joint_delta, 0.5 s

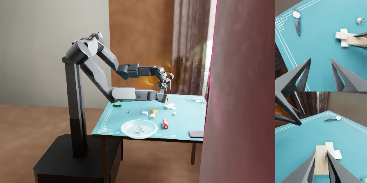R joints -41 5 42 -50 -25 26 22, 590 44 66, 52 68 -51, 80 -60 1, 28. L joints 41 -17 -22 62 30 -21 -68, 602 182 100, 43 -26 -87, -53 -85 0, 55. Camera 548 -1832 816, -9 94 -34, 100 10 0

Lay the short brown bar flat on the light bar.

R475466489568511453475490 L500500500500500500500501
